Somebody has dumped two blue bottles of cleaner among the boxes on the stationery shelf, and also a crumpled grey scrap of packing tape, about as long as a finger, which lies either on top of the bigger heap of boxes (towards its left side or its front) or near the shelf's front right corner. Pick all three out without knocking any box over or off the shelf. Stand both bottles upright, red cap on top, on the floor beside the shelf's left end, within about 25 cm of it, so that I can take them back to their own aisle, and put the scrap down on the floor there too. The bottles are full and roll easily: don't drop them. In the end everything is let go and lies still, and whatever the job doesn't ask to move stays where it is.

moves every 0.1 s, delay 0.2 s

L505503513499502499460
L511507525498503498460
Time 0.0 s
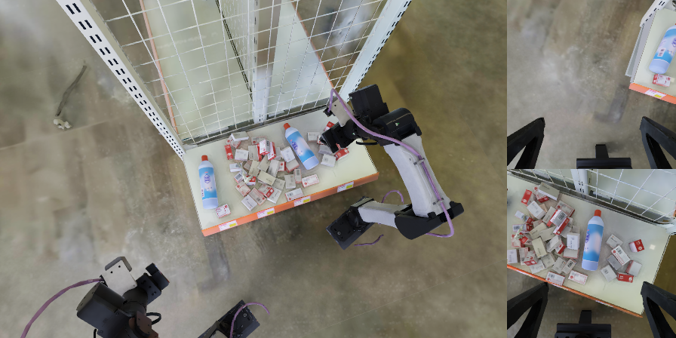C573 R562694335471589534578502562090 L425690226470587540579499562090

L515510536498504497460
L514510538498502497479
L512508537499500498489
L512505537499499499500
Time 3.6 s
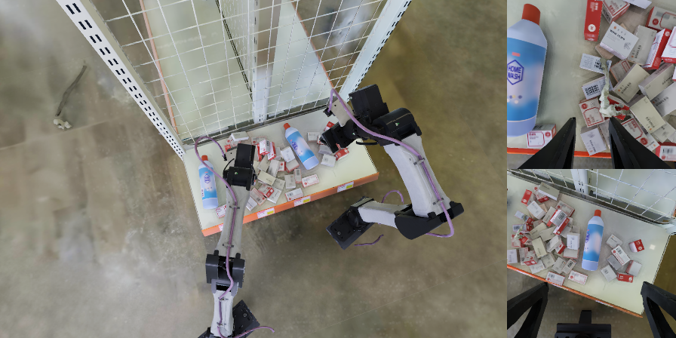C573 R562694335471589535578502562090 L488739312488594533592498539030

L505510509
L505511508
L505511508
L504509508
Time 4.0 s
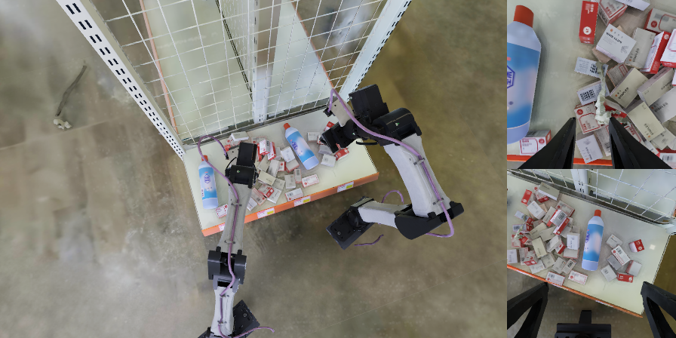C573 R562694335471589535578502562090 L489741314488594533592498539030

L504509507
L504508507
L503506505
L502505504
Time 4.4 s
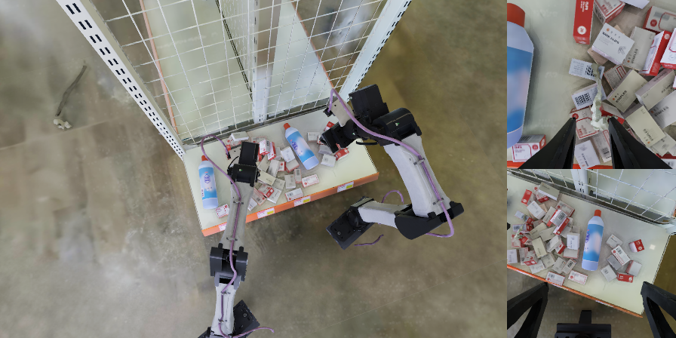C573 R562694335471589535578502562090 L490744316488593533592498539030

L501504502
L500503502
L500503502
L500503502
L500504501
L500504501
L500504501
L500504501
L500504501
L500504501
L500504501
L500504501
L500504501
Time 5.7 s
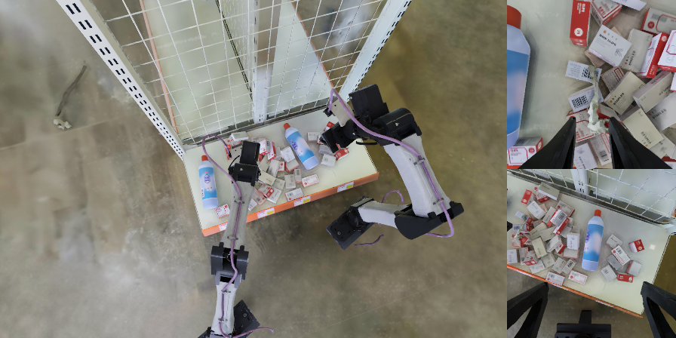C573 R562694335471589535578502562090 L491744317488593534592498539030

L500503500
hold
hold
hold
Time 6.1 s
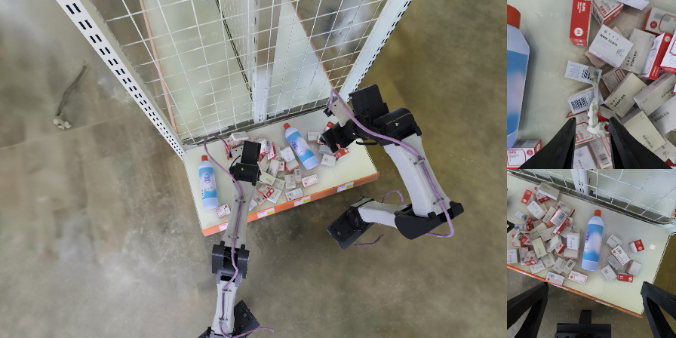C573 R562694335471589535578502562090 L491745317487593534592499540030

L500502500500501501500
L501505500
L502508501500502501500
L502511501499503501500
L502513501499503501500
L501515501499503501500
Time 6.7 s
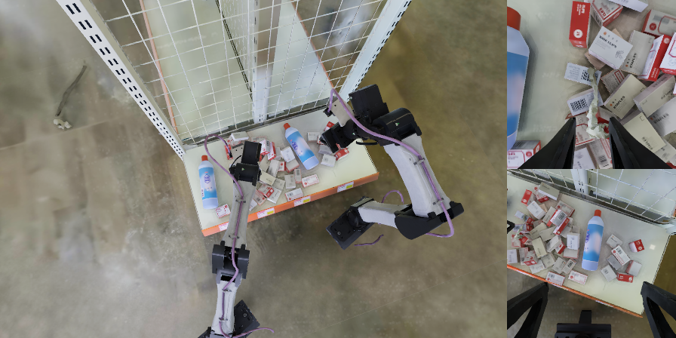C573 R562694335471589535578502562090 L491745318486593535592499540030

L502516500498504500500
L502517500498504500500
L502514500499504500500
L502515500499504500500
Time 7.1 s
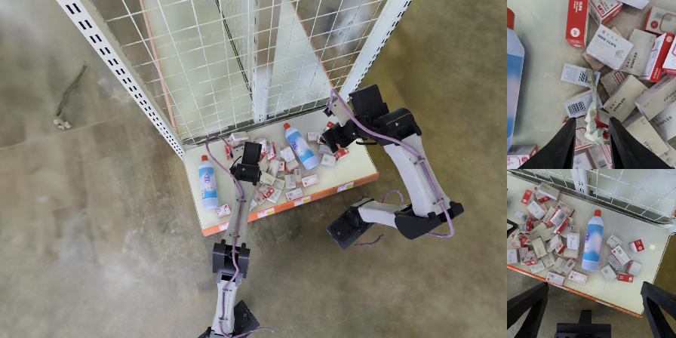C573 R562694335471589535578502562090 L491748318486593535592499539030

L501514500499503500500
L501512501499503500500
L501514501499503500500
L500516500498503500500
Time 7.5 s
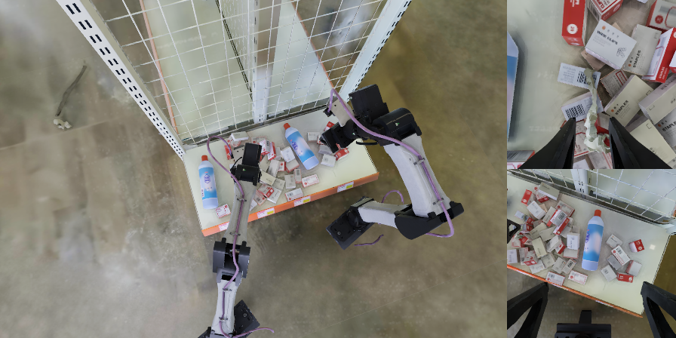C573 R562694335471589535578502562090 L491751319486593535593499538030

L500518500498503500500
L500517500
L500515499
L499514499
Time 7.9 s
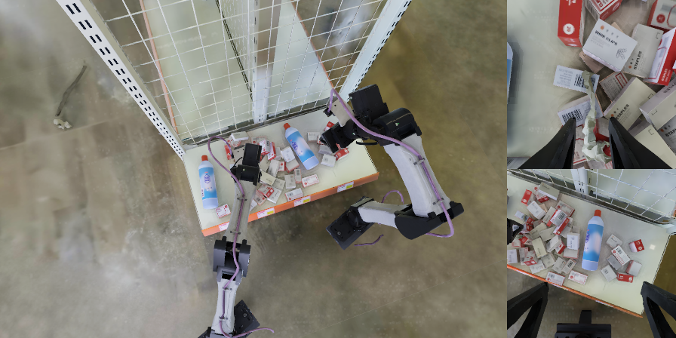C573 R562694335471589535578502562090 L491753319486593535593500537030

L499515500
L499516500
L499517500
L498514498
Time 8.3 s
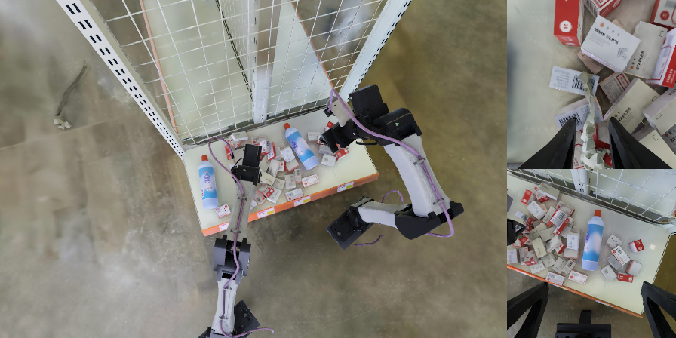C573 R562694335471589535578502562090 L491756320486593535593500537030

L499511498
L499508498
L499507498
L498507498
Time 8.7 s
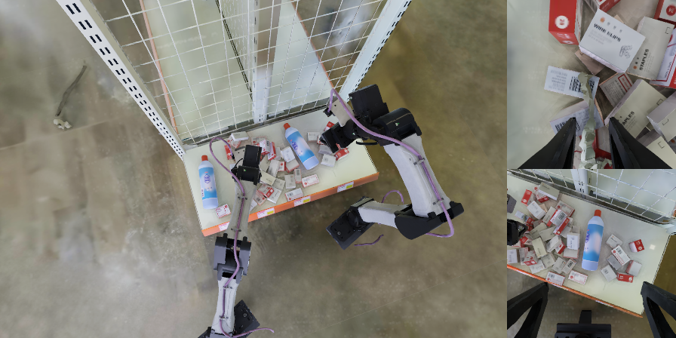C573 R562694335471589535578502562090 L491757320486593535593500537030

L499507498
L499507497
L498507497
L498507497
L498507497
L499506497
L499506497
L498506497
L498506497
L498506497
L499506497
L499506497
L498506497
L498506497
L498506497
L499506497
L499506497
L499505498
L500505498
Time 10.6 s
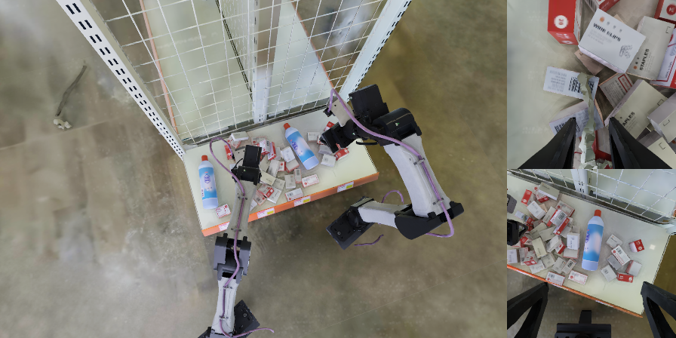C573 R562694335471589535578502562090 L491758320486593535593500536030

L500505498
L500506498
L499508497
L499508497
L499506497
L500503498
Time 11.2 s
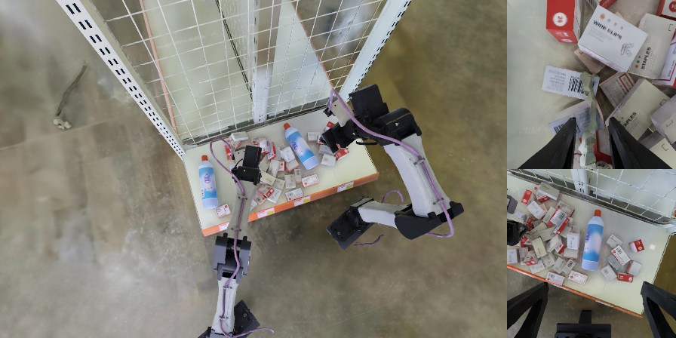C573 R562694335471589535578502562090 L491759319486593534593500536030

L500502498
L500502498
L500501498
L500501498
L500502498
L500502498
L499502498
L500501498
L500501498
hold
L499501498
L500501498
L500501498
L501501498
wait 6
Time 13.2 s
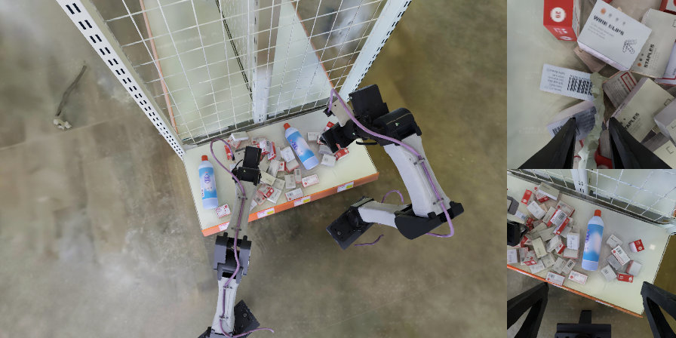C573 R562694335471589534578502562090 L491760319486593534593501536030

L501499500
L500497501
L501497501
L500497501
L500498501
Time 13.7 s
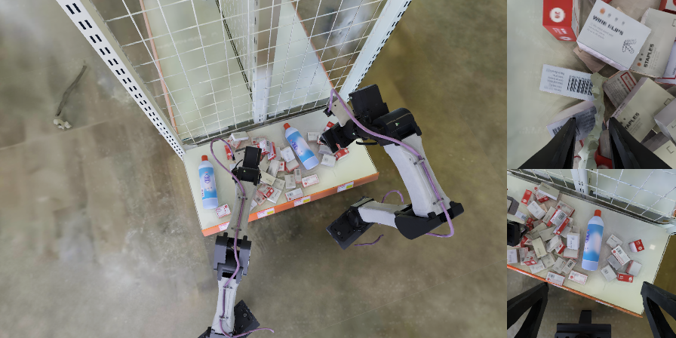C573 R562694335471589534578502562090 L492760319487593534594500535030

L500498501
L500498501
L500498501
L499498501
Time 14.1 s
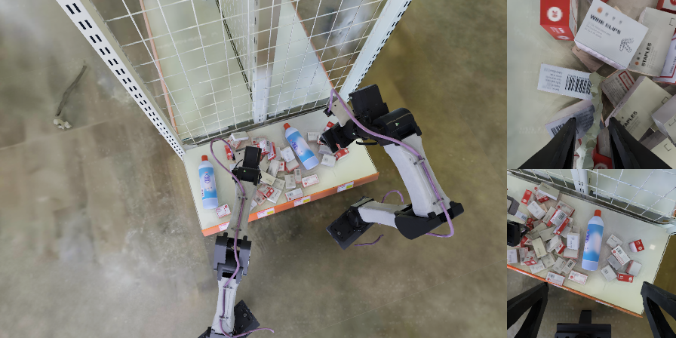C573 R562694335471589534578502562090 L492760319488593534594500534030

hold
hold
hold
L498500501
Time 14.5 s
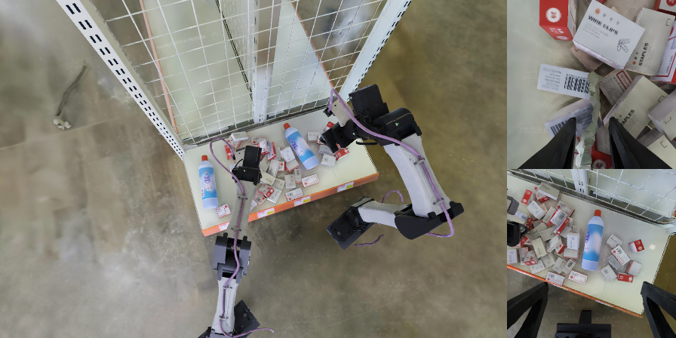C573 R562694335471589534578502562090 L492759319488593534594499534030

L498500501
hold
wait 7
L499500501500499500470
L499500501500499500470
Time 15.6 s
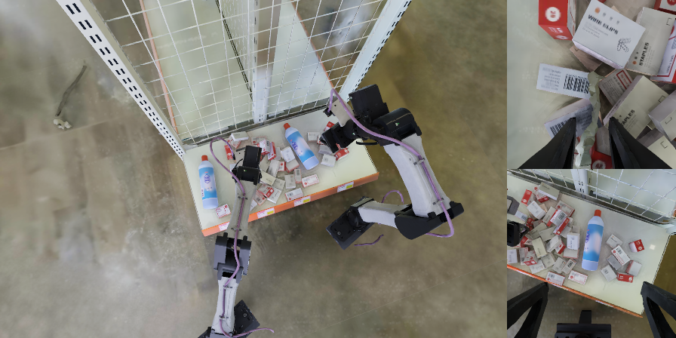C573 R562694335471589534578502562090 L492759319488593534594500534021

L500501500500499500489
L500503498499500500491
L500502498499500500491
L500502498499500500491
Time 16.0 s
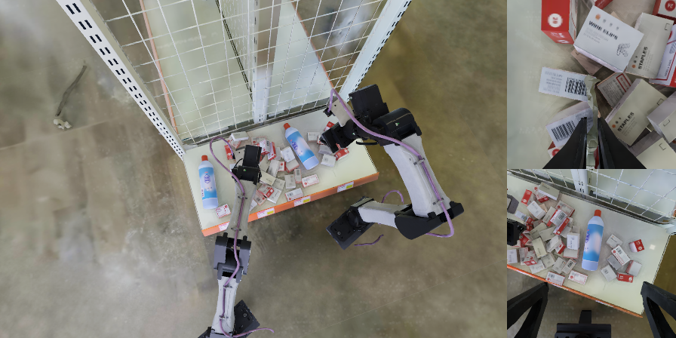C573 R562694335471589534578502562090 L492759320488593534594500535009

L500502498
L500502498
L500502498
L500502498
L500502498
L500502498
L500502498
L500502498
L500502498
L500502498
L500502498
L500502498
L500502498
L500502498
L500502498
L500502498
L500502499
L500502499
L500501499
L500502499
L500501499
L500502498
L500502499
L500502499
L500502498
L500491499
L500480499
L496468498
L492458500502500499491
L480462497
L469466493502500499491
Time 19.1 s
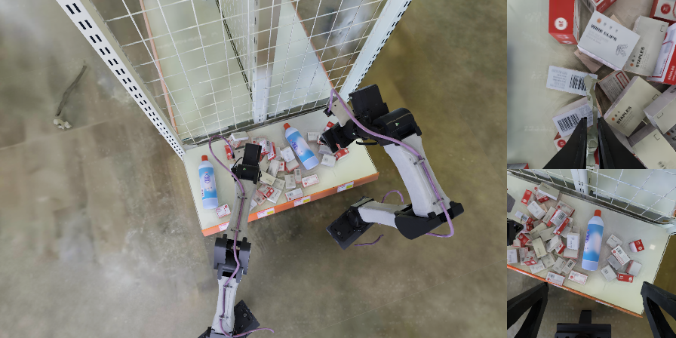C573 R562694335471589534578502562090 L491753320487593533594500535009

L462465493504501499491
L460462494506501499491
L462460500509502499491
L464463504510503498491
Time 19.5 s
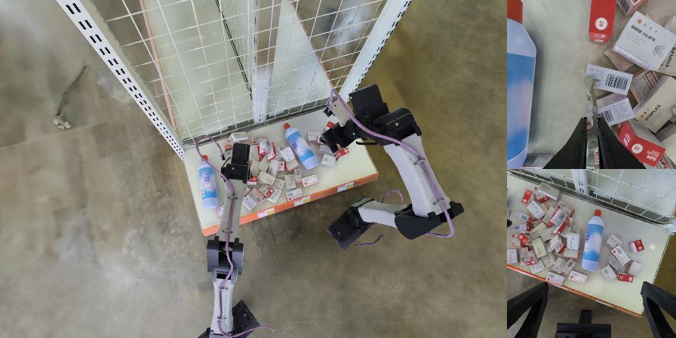C573 R562694335471589534578502562090 L479752315486595528593503538009

L465469503510503498491
L465472502509503499491
L464474501509503499491
L464473502510503500491
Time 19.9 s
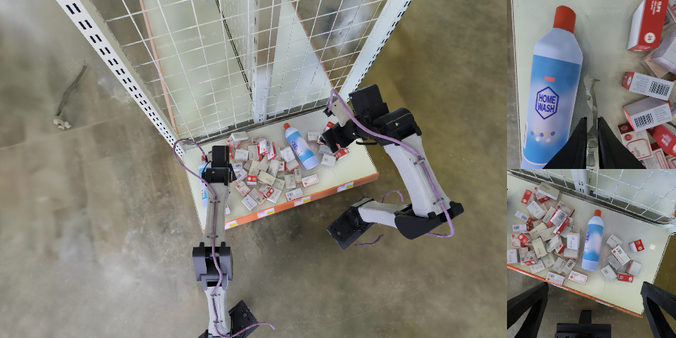C573 R562694335471589534578502562090 L465751312486595528592502539009

L464474502510504500491
L464475502511503500491
L464477502511503500491
L465480502511503501491
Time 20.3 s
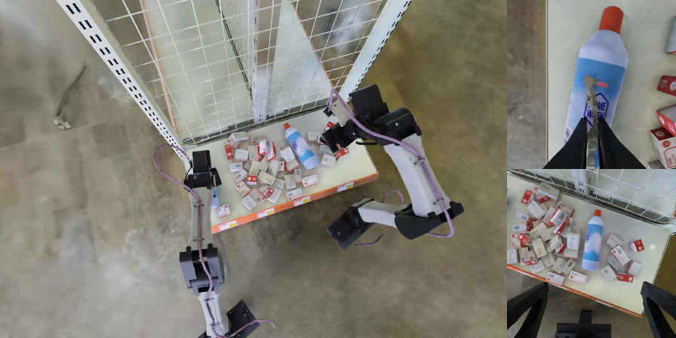C573 R562694335471589534578502562090 L452752309487595529592501540009

L465482503511504501491
L466485503511504501491
L467488503511504501491
L468490503511503502491
